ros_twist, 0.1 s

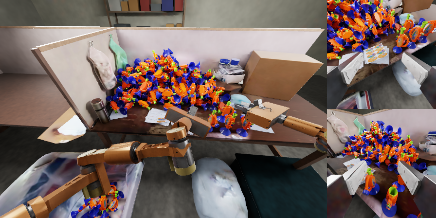R 840 -395 244, 85 48 -23, 49 -87 -3, 45. L 772 -132 231, 75 -36 -55, -50 -86 -13, 59. Base. Camera 401 -1 600, 75 0 -66, 0 -100 0

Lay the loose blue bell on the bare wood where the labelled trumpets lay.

right_twist: {linear: {x: 0.000, y: 0.000, z: 0.000}, angular: {x: 0.00, y: 0.00, z: 0.00}}
right_gripper: {position: 0.044}
left_twist: {linear: {x: 0.006, y: 0.146, z: -0.060}, angular: {x: -0.11, y: 0.32, z: 0.23}}
left_gripper: {position: 0.059}
cmd_vel: {linear: {x: 0.000, y: 0.000}, angular: {z: 0.00}}
